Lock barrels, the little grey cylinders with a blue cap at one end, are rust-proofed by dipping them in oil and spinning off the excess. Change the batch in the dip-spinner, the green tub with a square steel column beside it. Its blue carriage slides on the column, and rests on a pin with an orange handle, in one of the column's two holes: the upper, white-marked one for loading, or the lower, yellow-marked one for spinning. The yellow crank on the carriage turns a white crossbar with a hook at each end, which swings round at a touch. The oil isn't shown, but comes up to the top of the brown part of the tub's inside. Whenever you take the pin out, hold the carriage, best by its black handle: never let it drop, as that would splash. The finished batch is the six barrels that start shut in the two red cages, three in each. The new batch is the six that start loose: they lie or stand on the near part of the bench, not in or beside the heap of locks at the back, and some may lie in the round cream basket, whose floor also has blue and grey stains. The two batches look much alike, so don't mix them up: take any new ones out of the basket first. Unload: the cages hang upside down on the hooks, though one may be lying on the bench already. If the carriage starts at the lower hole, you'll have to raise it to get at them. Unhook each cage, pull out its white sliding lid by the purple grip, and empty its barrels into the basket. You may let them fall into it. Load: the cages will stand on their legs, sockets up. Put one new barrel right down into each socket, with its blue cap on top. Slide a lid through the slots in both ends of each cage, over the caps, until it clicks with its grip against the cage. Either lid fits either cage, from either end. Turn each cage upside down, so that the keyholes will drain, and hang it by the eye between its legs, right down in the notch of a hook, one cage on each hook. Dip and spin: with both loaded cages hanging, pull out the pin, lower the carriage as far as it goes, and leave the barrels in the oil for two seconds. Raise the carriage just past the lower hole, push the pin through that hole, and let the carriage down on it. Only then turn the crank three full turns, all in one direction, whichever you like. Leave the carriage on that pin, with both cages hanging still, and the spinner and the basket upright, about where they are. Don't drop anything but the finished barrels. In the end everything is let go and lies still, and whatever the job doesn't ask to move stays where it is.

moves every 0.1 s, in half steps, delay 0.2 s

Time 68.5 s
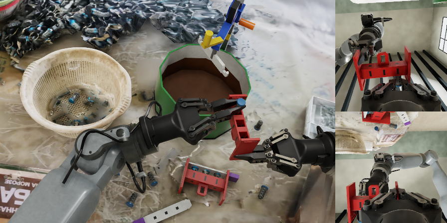C555 R558660340401500488512500401005e686617291 L562645361591466524474497596014e453677264

L501504498
L501504498
L501504498
L501504498
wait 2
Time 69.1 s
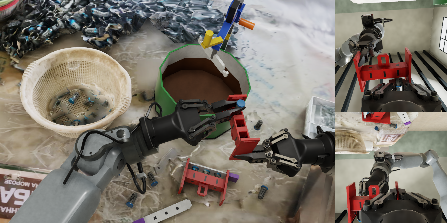C555 R558660340401500488512500401005e686617291 L562646361591466524474498596014e454677264

hold
L500500500499500502514
L500500500499500502508
L500498500500500500506
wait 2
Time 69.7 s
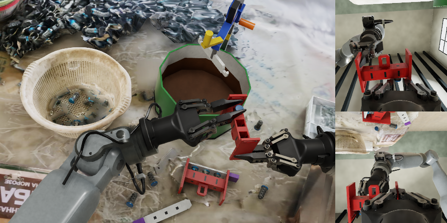C555 R558660340401500488512500401005e686617291 L562647361591466524474498597021e453677264

hold
L494496498
L487496496
L483496495
L485496496
L487494496
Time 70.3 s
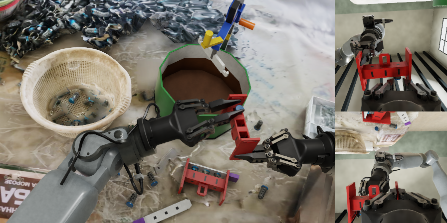C555 R558660340401500488512500401005e686617291 L561646360591466524474498597021e452676263

L490496497
L488486497500500500507
L487476496500500500507
L485470496500500500505
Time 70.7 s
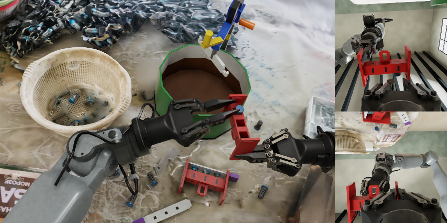C555 R558660340401500488512500401005e686617291 L559646360591466524474498597022e451675262

L488478497
L494488498
L498496501
hold
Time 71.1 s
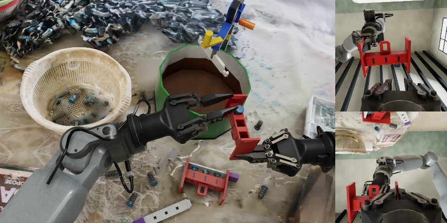C555 R558660340401500488512500401005e686617291 L556641359591466524474498597027e449674261

hold
L489500503498496499500e494496492
L462506510490490499500e478488473
L426514513478482498500e457472446
L394522514469476498500e437452422
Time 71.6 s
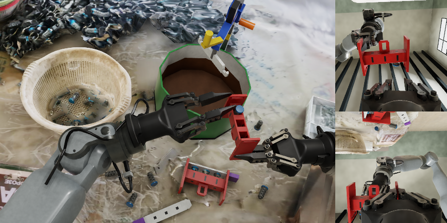C555 R558660340401500488512500401005e686617291 L554642360590466526472500596027e447673259

L378530507463472500500e425428411
L375534501458472503500e417404409
L389536490453474506500e417380417
L410540481450478509500e423360435
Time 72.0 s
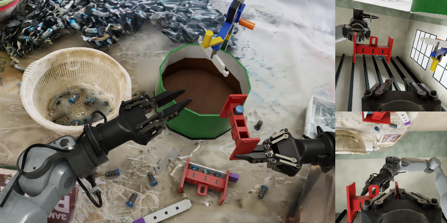C555 R558660340401500488512500401005e686617291 L531647363583474550455523586027e434661245

L443544467449484513500e432346460
L474550458448490515500e444342486
L507556446448496517500e456350515
L530562438450502517500e471364536
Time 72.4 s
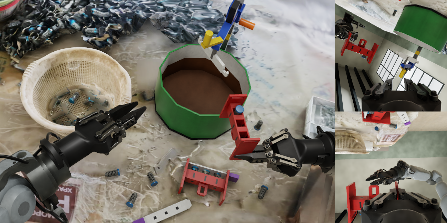C555 R558660340401500488512500401005e686617291 L513656361574502568440548564027e419633234

L546560432454506514500e482386551
L546556432461508512500e490406557
L537544442470508510500e497428549
L530526461482506505500e499464533
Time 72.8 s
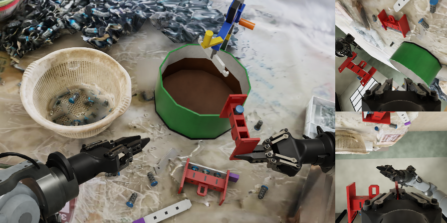C555 R558660340401500488512500401005e686617291 L518669349572533562434560545027e413608240

L516512481493502502500e501488513
L504504495
hold
hold
